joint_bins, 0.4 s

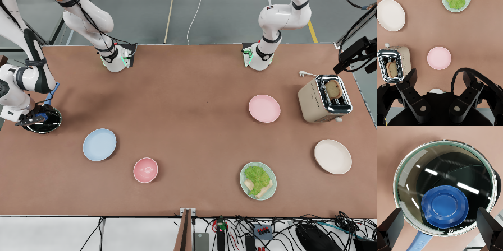R joints -7 12 -20 -130 -31 143 -30, 471 -833 132, -7 -39 -92, 49 -82 31, 88. L joints -3 -3 -1 -81 0 80 -5, 519 497 556, 4 0 -100, 2 -100 1, 87. Camera 822 26 940, -33 -1 -94, 0 100 -1

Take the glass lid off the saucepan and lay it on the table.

127 133 127 128 127 133 129 255 128 128 128 128 128 128 128 255
